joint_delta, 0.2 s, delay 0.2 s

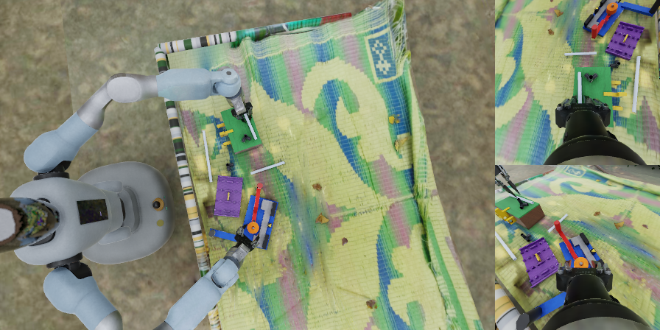R joints 53 42 -109 88 101 -23 -6, 620 -222 81, 45 34 -83, 59 -81 -1, 65. L joints -41 -61 95 -39 -50 7 64, 707 261 110, 19 -29 -94, -98 -17 -14, 23. Camera 634 -57 1429, 2 9 -100, 97 -22 0

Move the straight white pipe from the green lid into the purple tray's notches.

R500500500500500500500501 L513497499504499497491478
